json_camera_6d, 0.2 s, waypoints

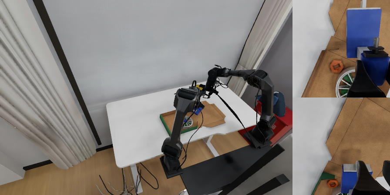R 473 -11 1172, 4 73 69, 72 46 -53, 29. L 365 66 1111, 31 47 83, 70 48 -53, 34. Camera 961, -1 -73 -69
{"right": {"position": [0.473, -0.011, 1.172], "rotation": [0.695, -0.514, 0.503, 0.718, 0.456, -0.526], "gripper": 0.029}, "left": {"position": [0.365, 0.066, 1.111], "rotation": [0.649, -0.741, 0.176, 0.696, 0.483, -0.532], "gripper": 0.034}}

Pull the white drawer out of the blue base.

{"right": {"position": [0.473, -0.010, 1.173], "rotation": [0.705, -0.502, 0.500, 0.708, 0.468, -0.529], "gripper": 0.028}, "left": {"position": [0.366, 0.063, 1.111], "rotation": [0.648, -0.743, 0.166, 0.695, 0.488, -0.528], "gripper": 0.020}}
